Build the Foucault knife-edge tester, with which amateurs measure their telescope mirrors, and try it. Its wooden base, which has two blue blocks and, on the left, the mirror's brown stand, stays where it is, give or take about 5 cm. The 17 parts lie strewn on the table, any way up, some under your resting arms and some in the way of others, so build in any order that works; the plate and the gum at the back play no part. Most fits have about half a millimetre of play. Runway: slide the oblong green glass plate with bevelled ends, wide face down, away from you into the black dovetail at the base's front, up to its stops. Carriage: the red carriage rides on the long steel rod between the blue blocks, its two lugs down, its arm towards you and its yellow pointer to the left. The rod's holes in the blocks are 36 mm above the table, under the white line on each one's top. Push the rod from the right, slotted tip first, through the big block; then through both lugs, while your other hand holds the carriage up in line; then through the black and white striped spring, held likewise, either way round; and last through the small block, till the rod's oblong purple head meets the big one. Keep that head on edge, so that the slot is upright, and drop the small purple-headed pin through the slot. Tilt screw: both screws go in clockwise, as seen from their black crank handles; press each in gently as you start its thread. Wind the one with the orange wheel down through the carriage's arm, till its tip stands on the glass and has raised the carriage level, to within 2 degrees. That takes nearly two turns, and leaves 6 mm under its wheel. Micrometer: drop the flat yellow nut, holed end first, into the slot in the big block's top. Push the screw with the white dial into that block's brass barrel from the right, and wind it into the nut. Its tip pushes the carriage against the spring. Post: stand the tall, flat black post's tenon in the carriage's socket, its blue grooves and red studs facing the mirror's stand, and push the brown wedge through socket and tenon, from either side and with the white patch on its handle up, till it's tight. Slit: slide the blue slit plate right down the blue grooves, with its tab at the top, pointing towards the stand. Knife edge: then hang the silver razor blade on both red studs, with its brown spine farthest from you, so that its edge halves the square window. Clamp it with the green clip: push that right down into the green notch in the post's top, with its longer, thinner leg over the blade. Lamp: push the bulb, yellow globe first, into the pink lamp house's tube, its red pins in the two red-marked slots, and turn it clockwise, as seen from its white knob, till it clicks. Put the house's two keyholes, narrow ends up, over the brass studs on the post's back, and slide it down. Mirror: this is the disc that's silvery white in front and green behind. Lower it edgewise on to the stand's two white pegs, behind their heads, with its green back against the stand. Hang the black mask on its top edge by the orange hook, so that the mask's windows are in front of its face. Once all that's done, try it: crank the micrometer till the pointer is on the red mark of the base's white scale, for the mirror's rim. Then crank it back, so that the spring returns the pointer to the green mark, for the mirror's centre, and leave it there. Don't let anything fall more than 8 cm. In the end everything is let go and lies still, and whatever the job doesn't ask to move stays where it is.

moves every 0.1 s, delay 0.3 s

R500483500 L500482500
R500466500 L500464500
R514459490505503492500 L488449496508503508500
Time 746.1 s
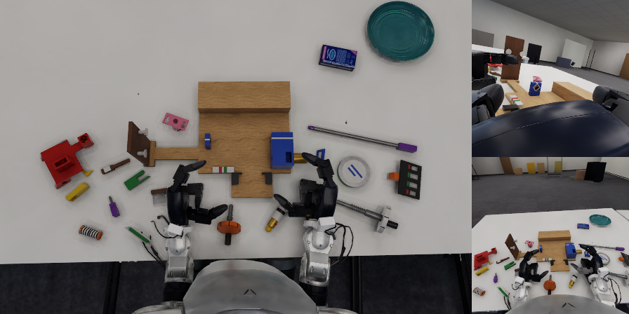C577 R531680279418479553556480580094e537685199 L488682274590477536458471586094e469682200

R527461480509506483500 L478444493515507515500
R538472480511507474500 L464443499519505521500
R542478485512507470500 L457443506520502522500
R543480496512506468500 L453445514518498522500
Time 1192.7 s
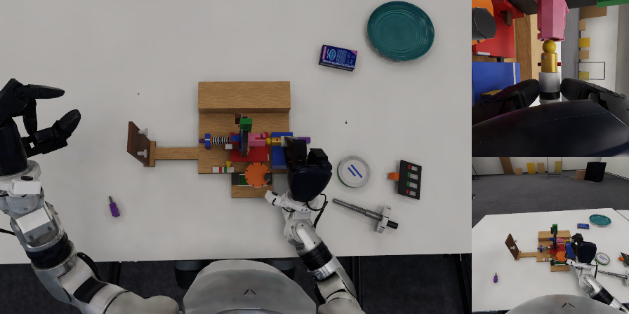C577 R529675297468529590502405531021e552684220 L442608293581515557483413547030e429652230

R500500500500500500490
R500500500
hold
hold
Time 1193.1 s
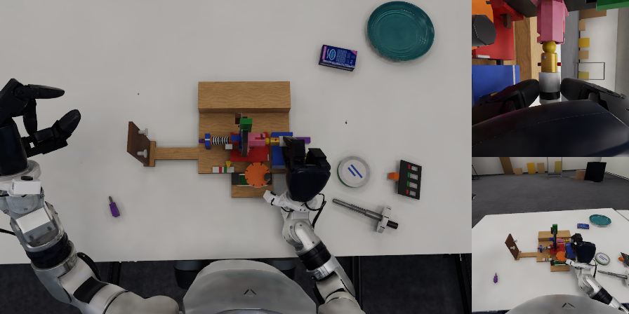C577 R528675297468529590502405531021e552684221 L442608293581515557483413547030e429652230

hold
R501500500
R503500500
R504500500
R505500500
R503500500
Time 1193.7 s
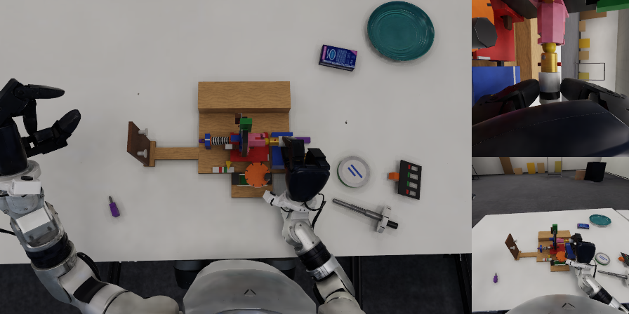C577 R528675296467529590502405531021e552684220 L442608293581515557483413547030e429652230

hold
hold
hold
R501500503
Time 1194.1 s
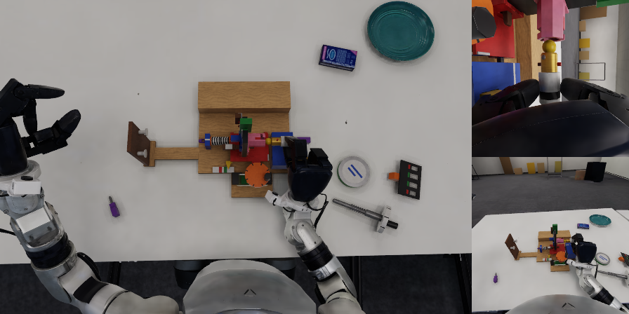C577 R529675297467529590502405532021e552684220 L442608293581515557483413547030e429652230

R501501506501499499490
R501502506
R501502505
R501503503
R501503502
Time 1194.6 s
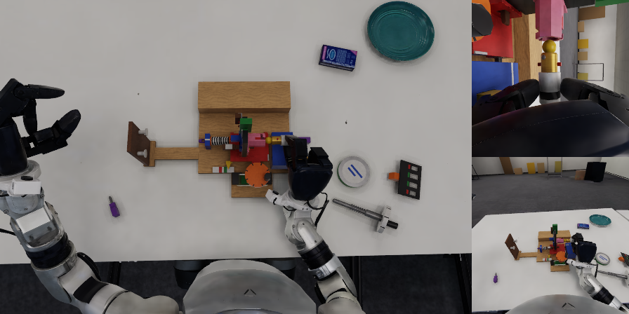C577 R529675297467528590502405530021e553684221 L442608293581515557483413547030e429652230

R501503502
R501503502
R501503502
R501503501
R501502501
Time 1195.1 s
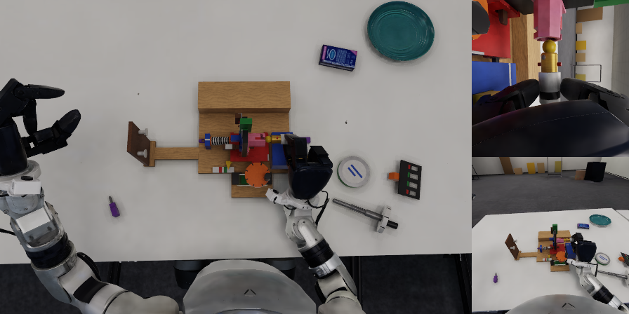C577 R529675298466527590501404529021e553684221 L442608293581515557483413547030e429652230

R501503501
R501505501498501499490
R501504501
R501504501
R501504501
R501504501
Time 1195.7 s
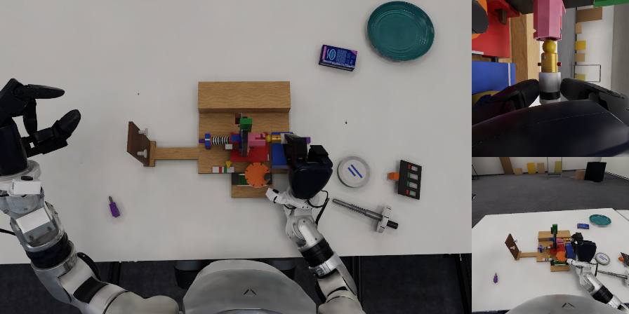C577 R529674298466526590501404529021e553683222 L442608293581515557483413547030e429652230

R501504501
R501504501
R501504501
R501504501
R500504501
R498504501
R497505501
R496505501
R495505500497499499490
R495505500497499499490
R500500500500500500490
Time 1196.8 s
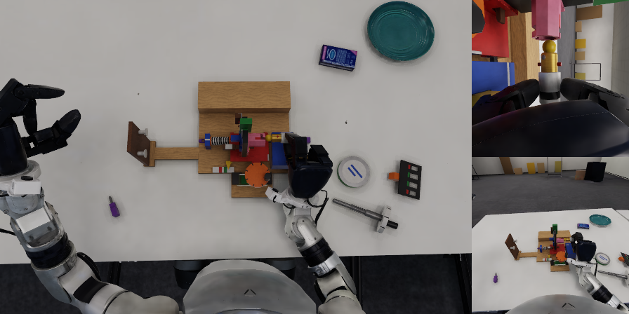C577 R529674298467526591502404528021e552683222 L442608293581515557483413547030e429652230

R500500500
R499500499
R499500498
R499500498
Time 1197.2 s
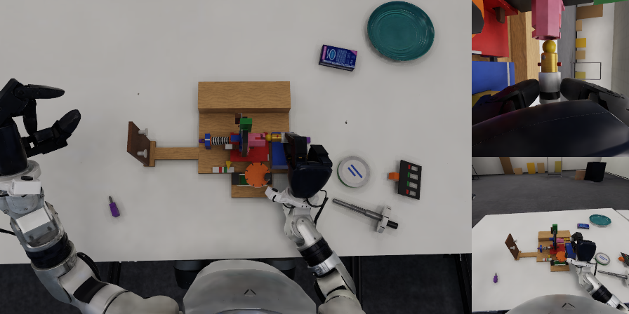C577 R529674298468527591502404529021e552683222 L442608293581515557483413547030e429652230

R499499498
R499499498
R499499498
R499499498
R500499498
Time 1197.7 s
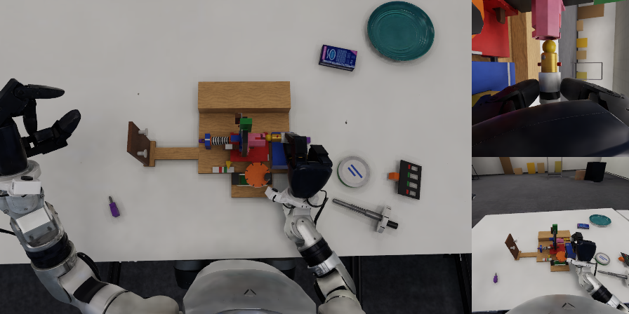C577 R529675298468528591502405530021e552684222 L442608293581515557483413547030e429652230

R501499499
hold
hold
hold
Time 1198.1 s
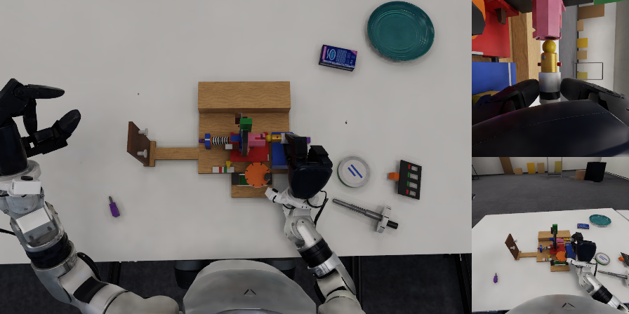C577 R529675298468528590502405530021e552684222 L442608293581515557483413547030e429652230

hold
R500502500499499499490
R500504499498499499490
R499504499
R500503500
R500503500
